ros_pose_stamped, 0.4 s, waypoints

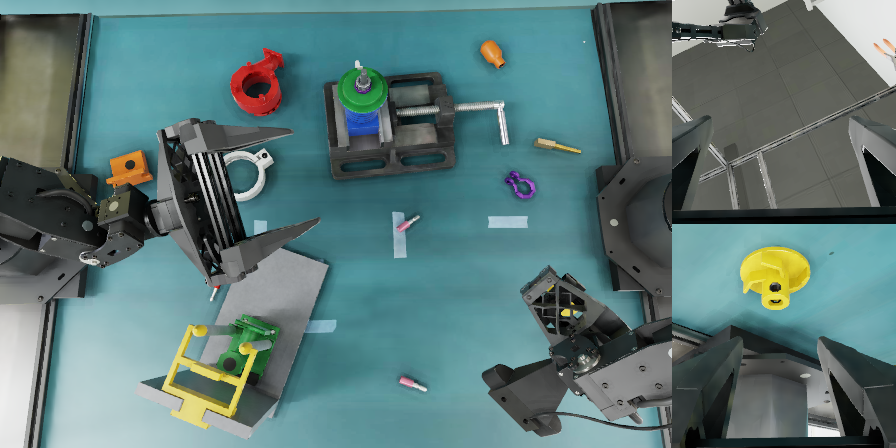R -117 -295 78, 34 -35 -87, 72 69 1, 41. L -10 46 287, 19 -95 25, 91 27 33, 77. Camera -142 2 673, 23 2 -97, -1 -100 -2
right_pose: {position: {x: -0.1166, y: -0.2950, z: 0.0778}, orientation: {x: 0.381, y: 0.889, z: -0.096, w: 0.234}}
right_gripper: {position: 0.0413}
left_pose: {position: {x: -0.0101, y: 0.0457, z: 0.2872}, orientation: {x: 0.465, y: 0.398, z: -0.389, w: 0.689}}
left_gripper: {position: 0.0768}

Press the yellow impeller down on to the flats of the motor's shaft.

right_pose: {position: {x: -0.1152, y: -0.2985, z: 0.0744}, orientation: {x: 0.380, y: 0.888, z: -0.100, w: 0.239}}
right_gripper: {position: 0.0421}
left_pose: {position: {x: -0.0100, y: 0.0456, z: 0.2873}, orientation: {x: 0.464, y: 0.398, z: -0.389, w: 0.689}}
left_gripper: {position: 0.0776}
